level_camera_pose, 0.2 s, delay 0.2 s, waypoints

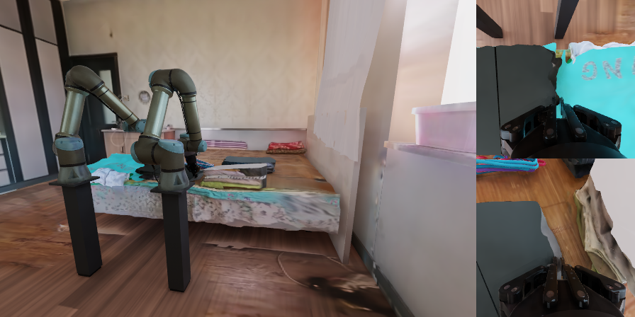R -316 394 1416, 15 97 17, 84 -4 -54, 10. L -718 306 1530, -7 100 2, -97 -7 22, 10. Camera 438, 0 18 98, 100 0 0
R421599604515597517584496446010 L321577632493600502403493522010

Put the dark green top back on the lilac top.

R421599604516597517585496447000 L320576632493600501402492521000
